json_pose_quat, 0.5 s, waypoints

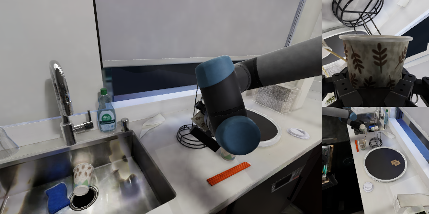R 539 183 205, 83 -48 -29, 56 65 51, 69. Camera 129 555 457, 84 -35 -41, -37 -93 3
{"arm": {"position": [0.539, 0.183, 0.205], "rotation": [0.594, 0.417, 0.688, 0.014], "gripper": 0.069}}

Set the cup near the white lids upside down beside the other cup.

{"arm": {"position": [0.511, 0.223, 0.092], "rotation": [0.601, 0.260, 0.722, -0.223]}}
